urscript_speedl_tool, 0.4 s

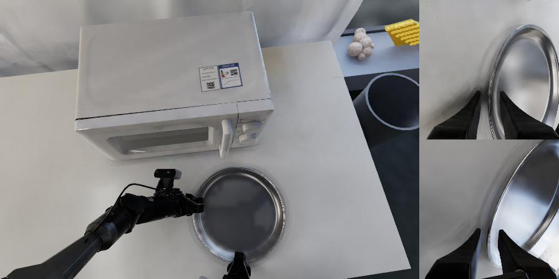R 77 759 -64, 16 79 60, 0 -60 80, 22. L -39 759 91, 63 75 20, 78 -60 -19, 23. Camera 781, 0 94 34, 100 0 0

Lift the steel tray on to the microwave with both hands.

speedl(in_tool([0.000, 0.000, 0.000, 0.00, 0.01, -0.01]), a=5) # right
rq_move(255) # right
speedl(in_tool([0.002, 0.001, 0.000, 0.00, 0.00, 0.00]), a=5) # left
rq_move(255) # left
